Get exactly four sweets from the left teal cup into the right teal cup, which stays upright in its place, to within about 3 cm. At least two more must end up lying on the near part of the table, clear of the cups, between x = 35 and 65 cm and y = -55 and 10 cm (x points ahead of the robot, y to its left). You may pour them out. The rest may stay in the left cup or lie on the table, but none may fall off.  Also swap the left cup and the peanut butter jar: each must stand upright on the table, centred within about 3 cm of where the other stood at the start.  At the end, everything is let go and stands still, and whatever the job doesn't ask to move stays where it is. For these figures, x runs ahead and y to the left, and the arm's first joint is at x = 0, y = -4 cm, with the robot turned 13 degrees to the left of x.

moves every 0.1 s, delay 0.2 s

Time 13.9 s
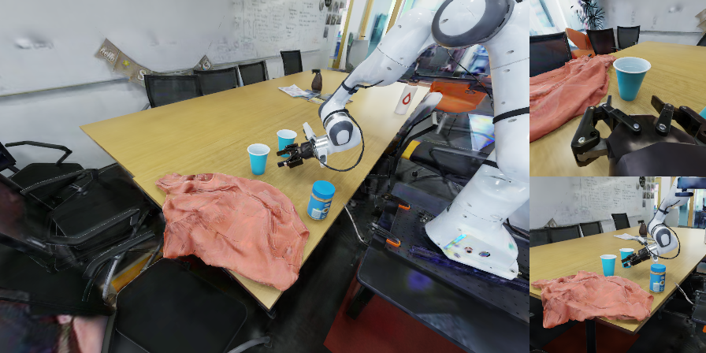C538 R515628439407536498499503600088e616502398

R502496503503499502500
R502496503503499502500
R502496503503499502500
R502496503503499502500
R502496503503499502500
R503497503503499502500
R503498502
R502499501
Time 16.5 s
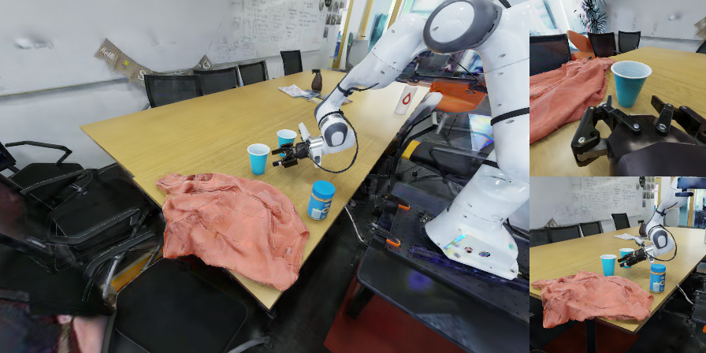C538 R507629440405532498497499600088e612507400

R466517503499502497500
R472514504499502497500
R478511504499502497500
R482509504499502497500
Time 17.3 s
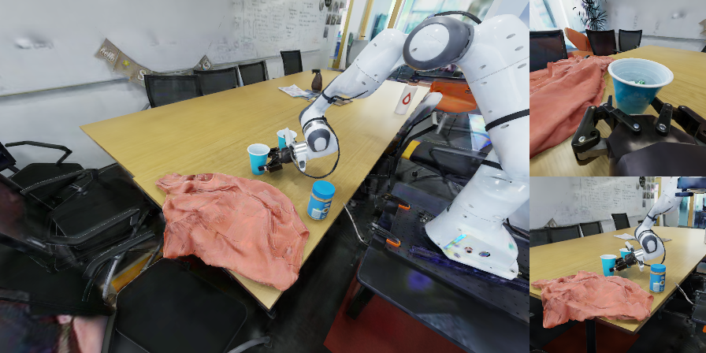C538 R494634440405532498497499600076e606515401

R495504501498502497460
R495504501498502497460
R498497501498502497460
R500491501498502497490
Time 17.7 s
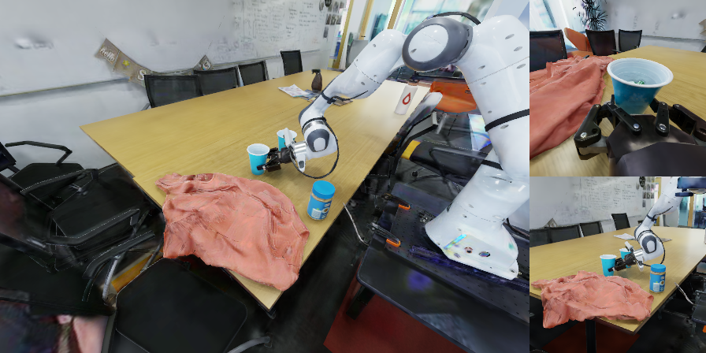C538 R494634441405532498497498600075e606515401

R510481501499501495490
R520471501499499492490
R534469499500497488490
R546471497500495484490
R554476496500494481490
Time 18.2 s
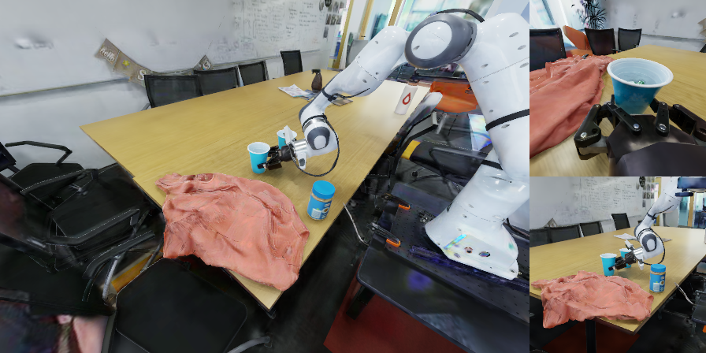C538 R496631442407536498497497600075e608511400

R557480495500493480490
R557482494501493479490
R556484494501493479490
R556484494501494479490
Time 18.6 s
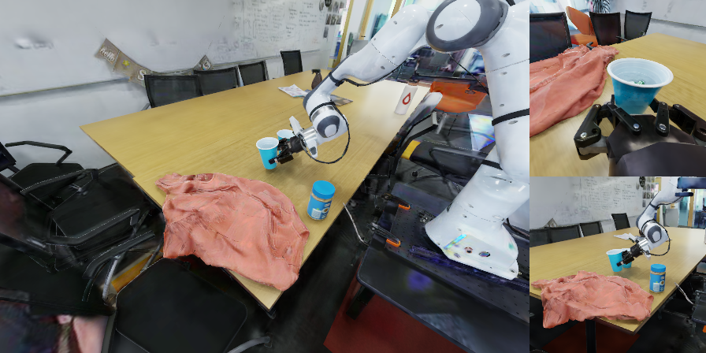C538 R510627443415551492488496599075e613502395

R556483495502494480490
R556483496502494480490
R555483496503494480490
R554483498503495479490
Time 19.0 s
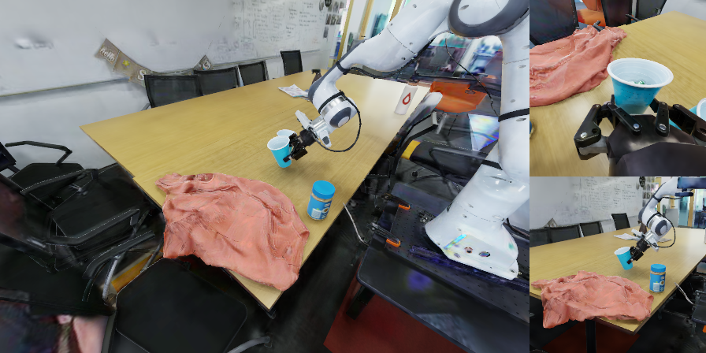C538 R525625443427567486478496598075e619495391

R553483499504495479490
R552484502506495478490
R551484505507495478490
R550486509509495478490
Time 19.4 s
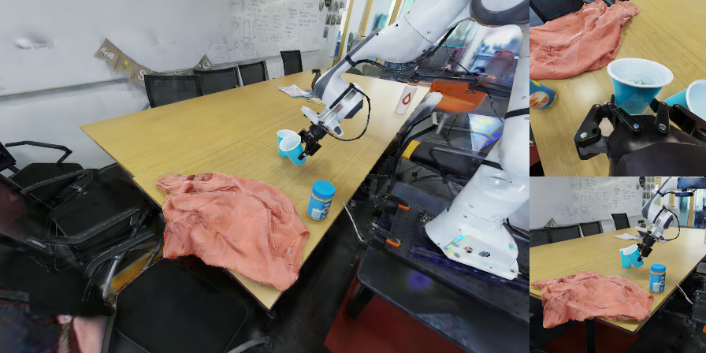C538 R541624443443580483469499595075e624489386

R548487512510496478490
R546488517511496479490
R544489520512496479490
R541491524513495479490
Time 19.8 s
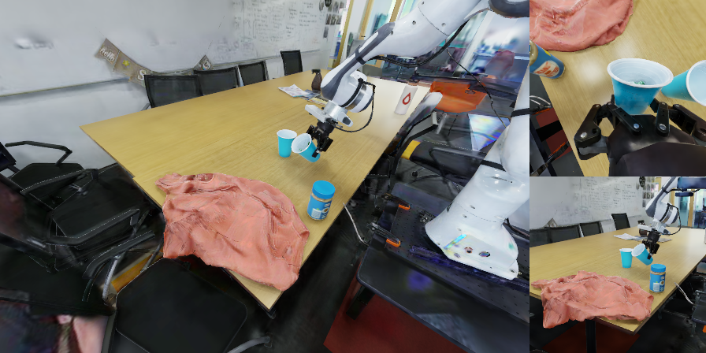C538 R556623447464592485461500592075e627486382

R539492527514495479490
R536493529515495480490
R534493530515495480490
R533493531515495481490
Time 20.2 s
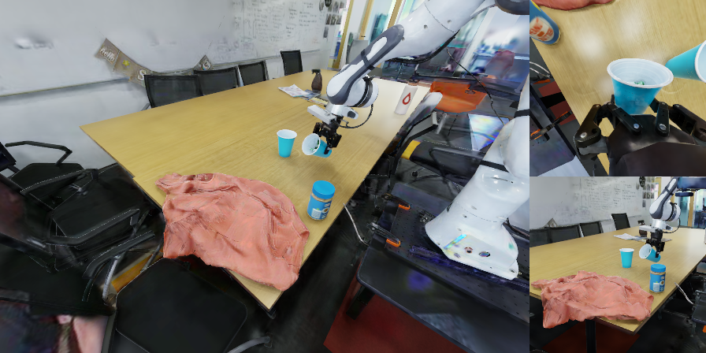C538 R570623454487599493454500589075e628485381

R532494532515494481490
R532496532515494480490
R531497533515494480490
R530497534515494480490
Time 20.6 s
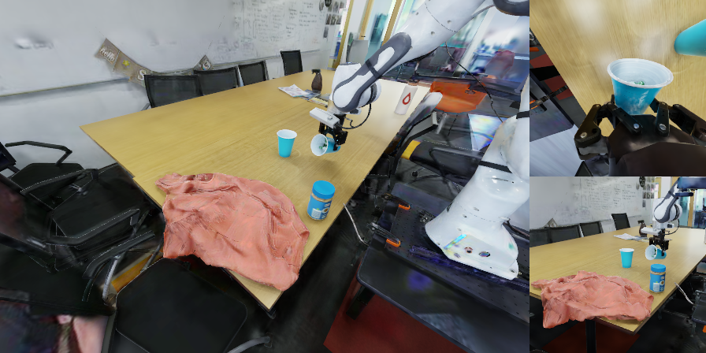C538 R583623463508600506447499585075e627485380

R529497535515493479490
R528495538514494480490
R526494540514494482490
R523493543512495486490
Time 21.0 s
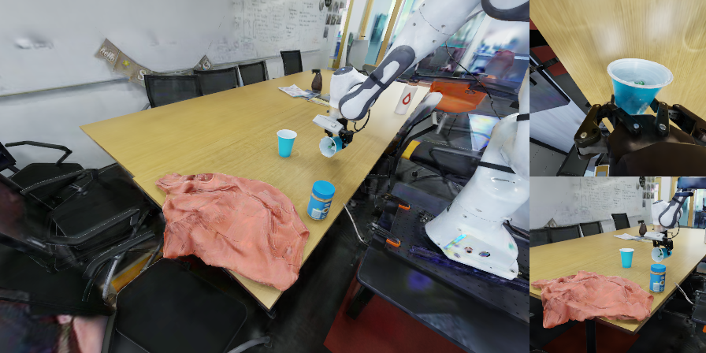C538 R595624471528594519440501580075e624487381

R522492545511495489490
R520491547510496492490
R519490548510496494490
R517491549510495495490
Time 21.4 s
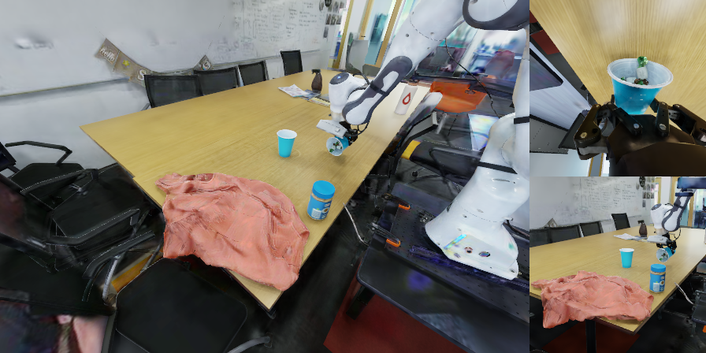C538 R606624481539588527437504578075e620490383

R516492550509495496490
R516493550509494496490
R517493551509494496490
R517493551509493496490
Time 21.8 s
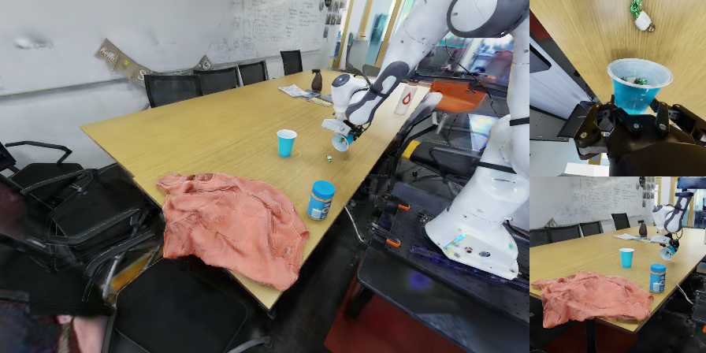C538 R615623492544583533436504577075e618493386

R517493551508493496490
R517492551508493496490
R516492551508493496490
R515491550507493496490
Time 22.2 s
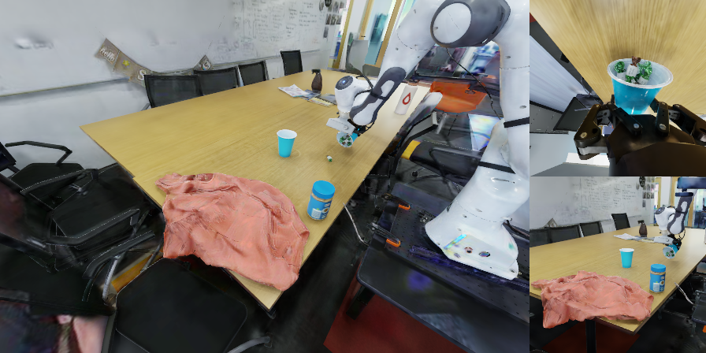C538 R624622503548579539435503576075e616497390

R512492546507493496490
R507493540506493496490
R504493535506493497490
R500494531505493497490
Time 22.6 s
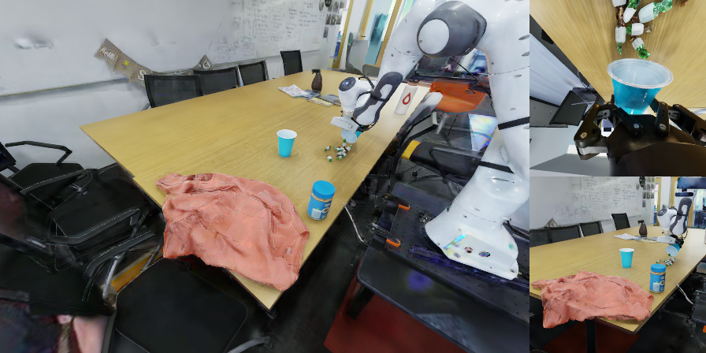C538 R632621513551575543434502575075e614501395

R498494528505493498490
R497494526505494498490
R495494524505494499490
R494494522505494499490
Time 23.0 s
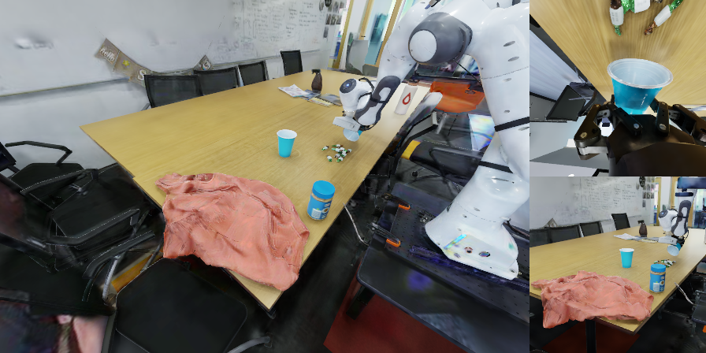C538 R636621519553571546432503573075e612504397

R492494518504495500490
R491493518508495497490
R491492519511495493490
R490492517512495493490
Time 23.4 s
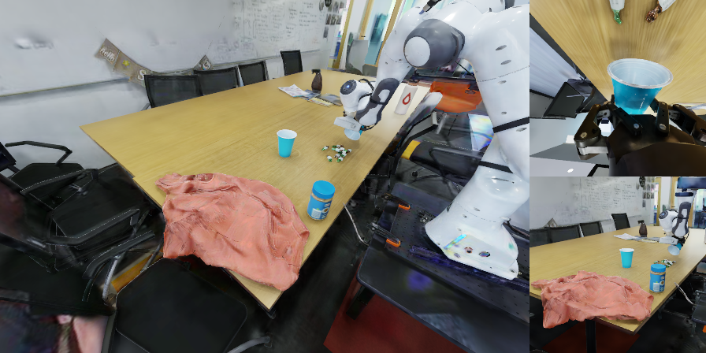C538 R638620521554569548431504573075e610506398

R486494515512496492490
R483495513513496492490
R483494512510496495490
R484494511508496497490
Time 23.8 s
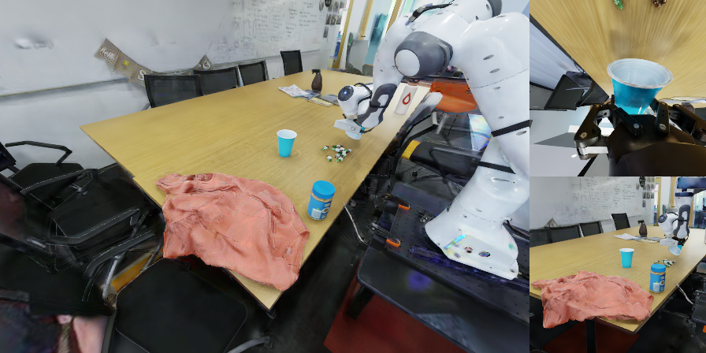C538 R639619523559560554431504572075e605510396

R485494511505496499490
R487493510504496501490
R487493510504496501490
R486493509503496502490
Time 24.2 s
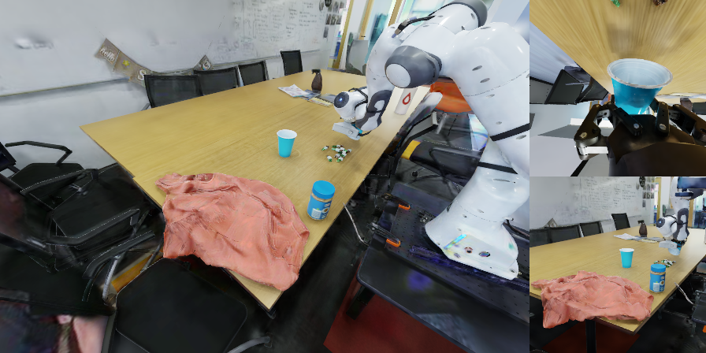C538 R639620524562555556431504572075e601514395

R485494508503496502490
R484495508503496502490
R485495508503496502490
R485495508503496502490
R485495508503496502490
R485495508503496502490
R484495508503496502490
R487496506502497502490
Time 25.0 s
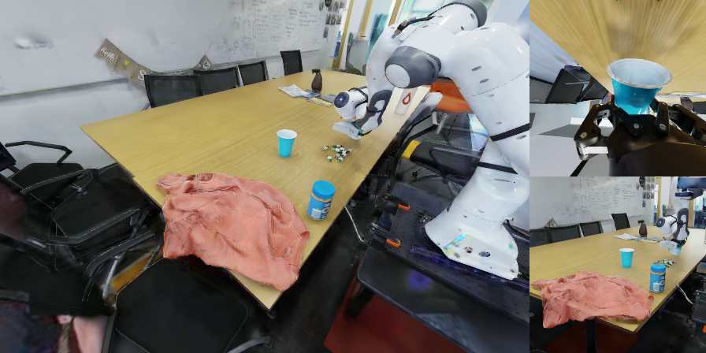C538 R639619524561555557431503572075e601514395

R491497504502498501490
R494499502
R495499502
R495499502
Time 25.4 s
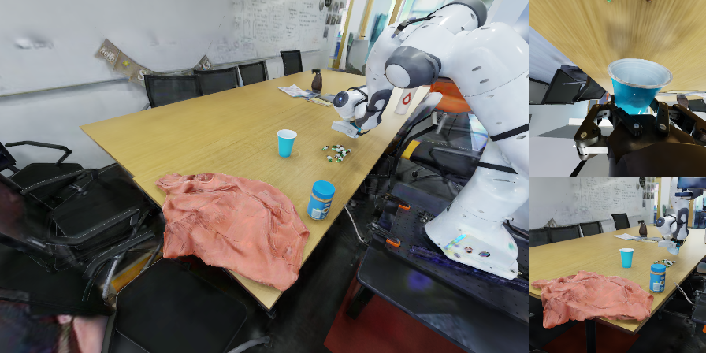C538 R637618525560555558430501571075e601514395

R495499502
R495499502
R495499502
R496499501
R497500501
hold
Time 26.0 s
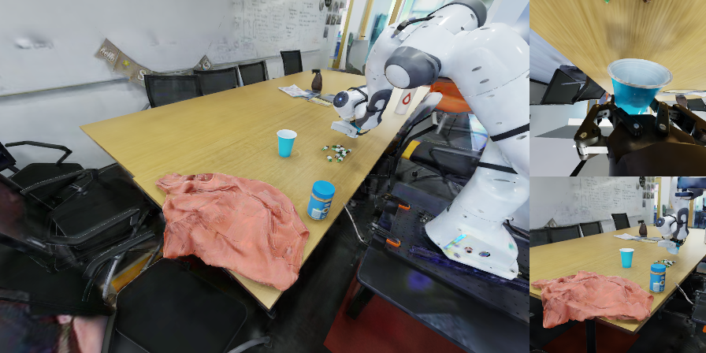C538 R636618526559555559429501570075e600514395

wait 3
R496500494497500503490
R493500488494501506490
R486499475489502512490
R480500462483503518490
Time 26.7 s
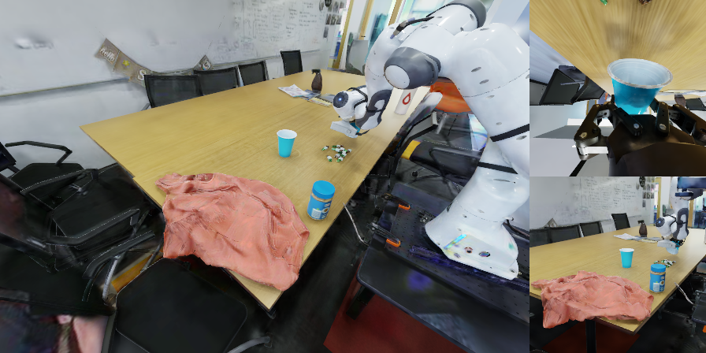C538 R635618526559555560429500570075e602513395

R477499451479504522490
R476496445476504524490
R475493442475504525490
R474492440475503525490
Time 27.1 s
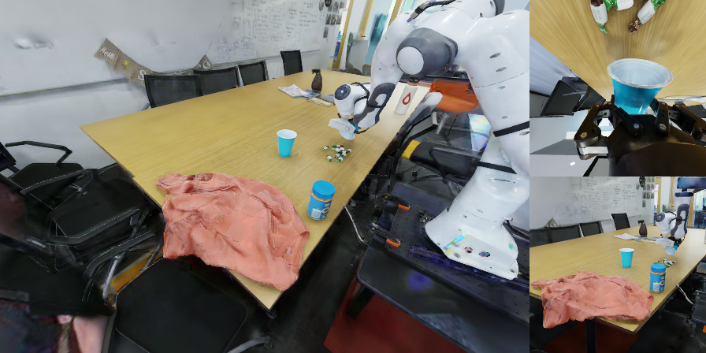C538 R629620518550570551431497572075e609505394

R474492439475502524490
R473493438476502524490
R473494437476502524490
R472495437477501524490
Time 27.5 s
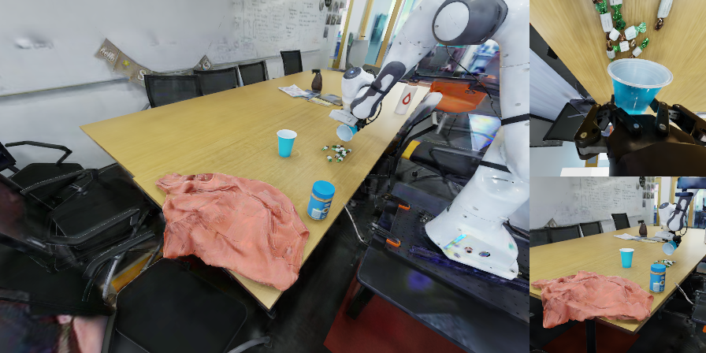C538 R620619504532590530436497577075e624493392

R472495438478500523490
R472495438479500523490
R471496438480500523490
R471496439481500523490
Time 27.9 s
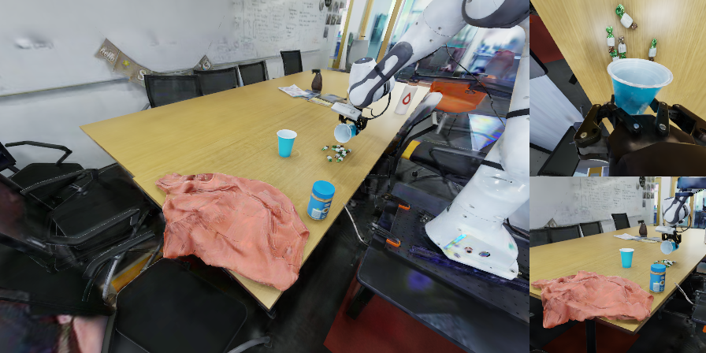C538 R614619492515598514439498579075e632488390

R471497439482499523490
R471497439482499523490
R471497440483499522490
R470497441484499522490
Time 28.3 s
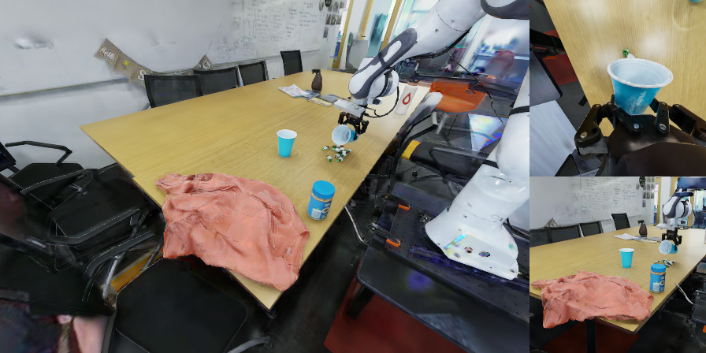C538 R606620479495600498441499581075e636485388

R470496442486499522490
R469496442486499523490
R469496442487499523490
R470495443487500523490
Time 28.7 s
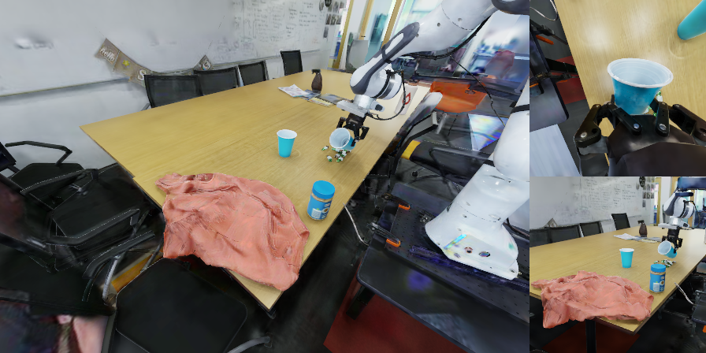C538 R599622465477596484443500582075e639484387

R470495444487500523490
R469494444487500523490
R469493445488500523490
R468493447488501523490
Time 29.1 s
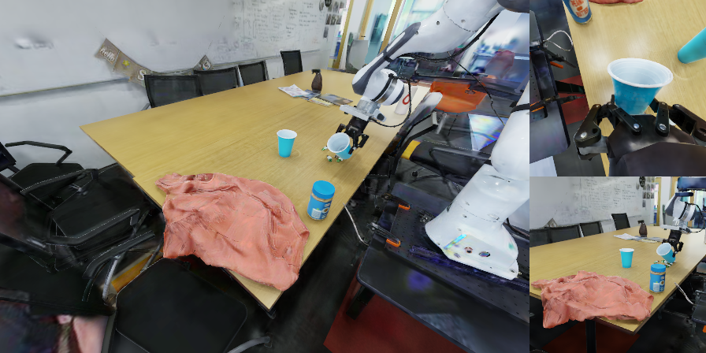C538 R592624451460587472444501583075e640484386

R468493448488501523490
R468494449488501523490
R468495450489502524490
R468497452489502524490
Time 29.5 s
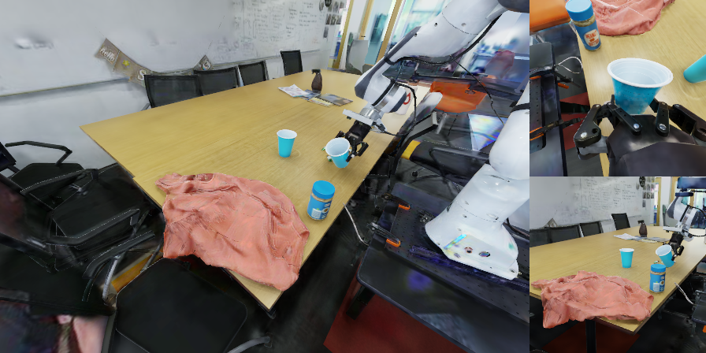C538 R584625437445575463445501584075e640484387

R468497453489502524490
R468497454489503523490
R468497456489503523490
R468497457489503523490
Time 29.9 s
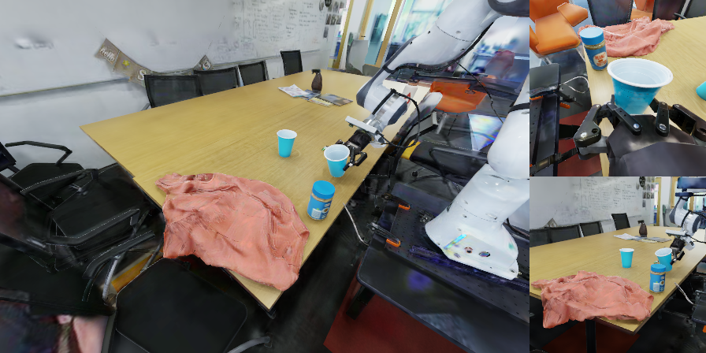C538 R577626423432558455446502584075e638486391

R470503464491503520490
R472509470493504518490
R477513481496504514490
R480514489498503511490
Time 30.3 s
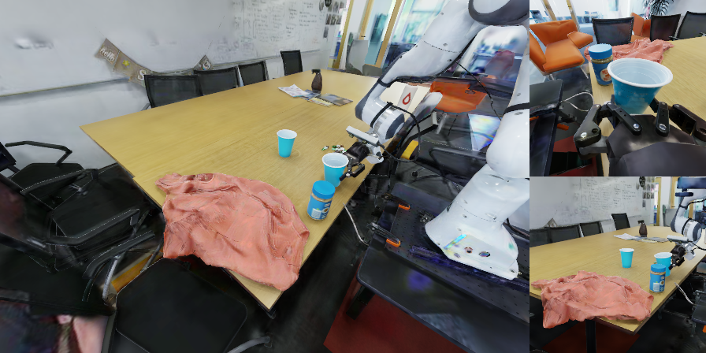C538 R570629411424542450447503584075e635491397

R484510497499503509490
R485505503500503508490
R488503506501503506490
R489505505501503505490
